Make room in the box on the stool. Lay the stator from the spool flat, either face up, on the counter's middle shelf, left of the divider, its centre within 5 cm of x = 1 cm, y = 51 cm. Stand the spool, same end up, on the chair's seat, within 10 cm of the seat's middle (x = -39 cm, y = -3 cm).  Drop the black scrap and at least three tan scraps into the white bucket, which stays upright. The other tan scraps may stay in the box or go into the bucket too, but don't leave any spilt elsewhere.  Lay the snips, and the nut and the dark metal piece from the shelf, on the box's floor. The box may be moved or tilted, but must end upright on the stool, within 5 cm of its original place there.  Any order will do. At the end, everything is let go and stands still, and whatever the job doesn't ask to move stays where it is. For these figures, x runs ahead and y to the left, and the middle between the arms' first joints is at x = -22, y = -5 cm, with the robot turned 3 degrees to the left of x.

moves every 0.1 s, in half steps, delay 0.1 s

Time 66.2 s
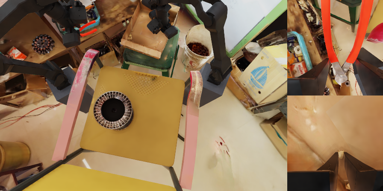C575 R533709398520598497448513584005 L433662366512598515516513402035

R499502497500500500495
R501476498
R501448498
R500434500500500500506
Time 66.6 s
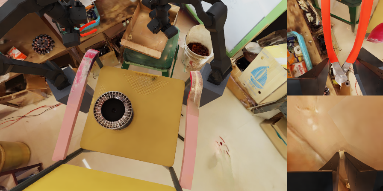C575 R533705397521598496448515584005 L433662366512598515516513402035

R499434502
R499464502
R499484502
hold
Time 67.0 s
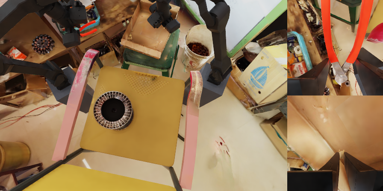C575 R534697397521598495448515584005 L433662366512598515516513402035

hold
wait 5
R502478515506508506500
R509456528510516511500
R528442542512526514500
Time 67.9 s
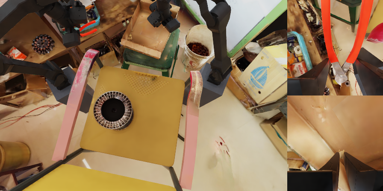C575 R534693400517599498452510587005 L433662366512598515516513402035

R544436547513532517500
R545456534509526512500
R540478519506518506500
R553496513502518504500
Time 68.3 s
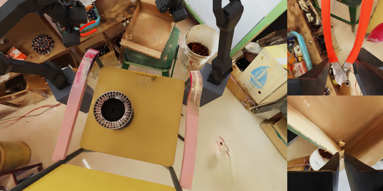C575 R542684406509600502467501594005 L433662366512598515516513402035

R569498517504524505500
R592522524504530505500
R606542525504534505500
R611560524504534505500
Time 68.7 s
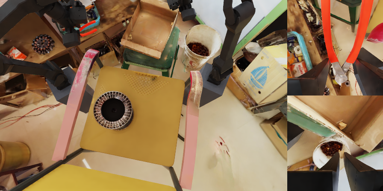C575 R559688410506600504486497599005 L433662366512598515516513402035

R607566524503534506500
R603574519503532506500
R599576517504532505500
R600576515507532504500
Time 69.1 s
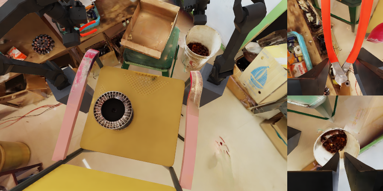C575 R579702413503600506510494599005 L433662366512598515516513402035

R599576514509530505500
R598578511508530507500
R594576509506528506500
R572560508505522503500
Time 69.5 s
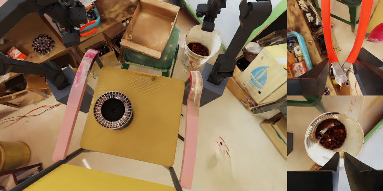C575 R596715415501599510529490595005 L433662366512598515516513402035

R553544506505516503500
R525522501502508501527
R508508498500504500527
R498500499500500500517
